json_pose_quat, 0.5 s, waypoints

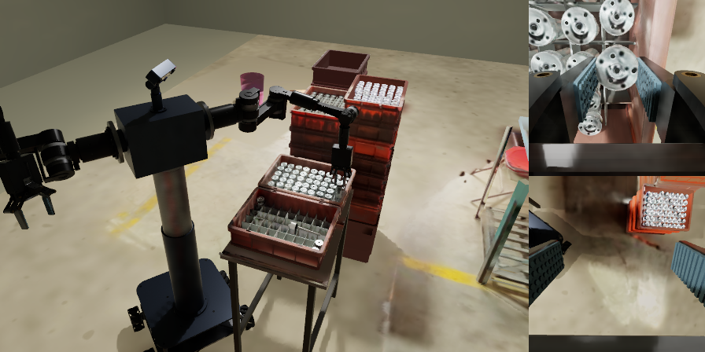R 354 -490 478, 32 2 -95, 61 -77 19, 84. L 294 766 141, 3 2 -100, 79 61 4, 32. Base. Head 45 42. Camera 1497 -355 1279, -72 41 -56, 50 87 0
{"right": {"position": [0.354, -0.490, 0.478], "rotation": [0.046, 0.927, 0.338, 0.155], "gripper": 0.084}, "left": {"position": [0.294, 0.766, 0.141], "rotation": [0.009, 0.439, 0.898, 0.017], "gripper": 0.032}, "base": [0.000, 0.000, 0.000], "head": [0.786, 0.734]}

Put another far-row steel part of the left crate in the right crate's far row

{"left": {"position": [0.334, 0.716, 0.225], "rotation": [0.007, 0.429, 0.903, 0.021], "gripper": 0.000}, "base": [0.000, 0.000, 0.002]}
